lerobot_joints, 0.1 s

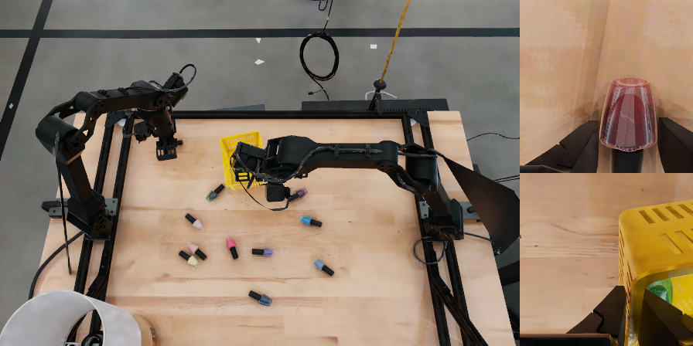R joints -9 124 106 -56 18 -108, 136 6 113, 36 20 -91, -14 98 16, 3. L joints 60 108 64 -47 -1 -131, 267 293 14, -2 2 -100, 98 18 -1, 26. Camera -281 6 1031, 41 1 -91, 1 -100 -1
{"right_j1.pos": -8.7, "right_j2.pos": 124.0, "right_j3.pos": 105.6, "right_j4.pos": -55.5, "right_j5.pos": 18.3, "right_j6.pos": -107.8, "right_grip.pos": 4, "left_j1.pos": 59.5, "left_j2.pos": 108.3, "left_j3.pos": 63.6, "left_j4.pos": -46.7, "left_j5.pos": -1.2, "left_j6.pos": -131.5, "left_grip.pos": 33}

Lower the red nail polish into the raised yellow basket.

{"right_j1.pos": -8.7, "right_j2.pos": 124.0, "right_j3.pos": 105.6, "right_j4.pos": -55.5, "right_j5.pos": 18.3, "right_j6.pos": -107.8, "right_grip.pos": 0, "left_j1.pos": 59.6, "left_j2.pos": 108.2, "left_j3.pos": 63.6, "left_j4.pos": -46.9, "left_j5.pos": -1.1, "left_j6.pos": -131.5, "left_grip.pos": 0}
